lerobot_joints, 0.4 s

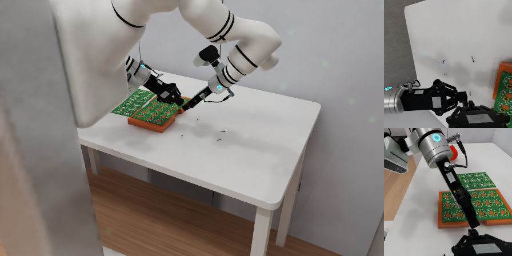R joints 36 95 -110 -48 99 71 -97, 337 -104 72, 0 71 -71, 100 0 0, 2. L joints -41 -104 154 87 -8 -26 68, 339 -82 86, 42 -64 -64, 1 71 -71, 7. Camera -561 -571 642, 75 37 -54, 44 -90 0
{"right_j1.pos": 35.9, "right_j2.pos": 94.9, "right_j3.pos": -109.7, "right_j4.pos": -48.4, "right_j5.pos": 98.9, "right_j6.pos": 71.2, "right_j7.pos": -96.5, "right_grip.pos": 3, "left_j1.pos": -41.5, "left_j2.pos": -103.9, "left_j3.pos": 153.9, "left_j4.pos": 86.7, "left_j5.pos": -7.7, "left_j6.pos": -25.9, "left_j7.pos": 67.5, "left_grip.pos": 11}

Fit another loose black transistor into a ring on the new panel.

{"right_j1.pos": 35.9, "right_j2.pos": 94.8, "right_j3.pos": -109.8, "right_j4.pos": -48.7, "right_j5.pos": 98.7, "right_j6.pos": 71.1, "right_j7.pos": -96.1, "right_grip.pos": 24, "left_j1.pos": -41.4, "left_j2.pos": -103.9, "left_j3.pos": 153.9, "left_j4.pos": 86.7, "left_j5.pos": -7.7, "left_j6.pos": -25.9, "left_j7.pos": 67.6, "left_grip.pos": 0}
